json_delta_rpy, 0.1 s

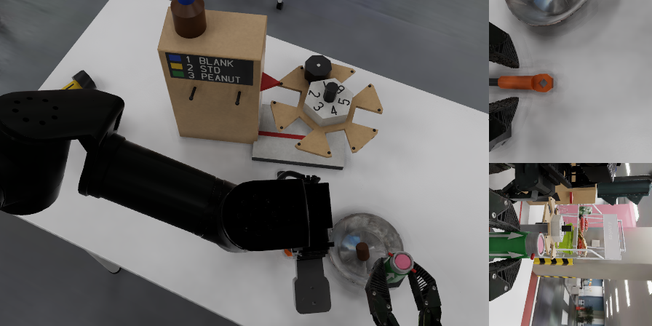R 398 -132 154, 86 51 -1, 51 -86 0, 32. L 429 37 21, 23 13 -96, -50 87 0, 39. Camera 158 -4 826, 39 19 -90, 43 -90 0

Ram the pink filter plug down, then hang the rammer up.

{"right": {"grip": 0.21}, "left": {"position": {"x": 0.4, "y": 0.4, "z": -1.7}, "grip": 0.39}}
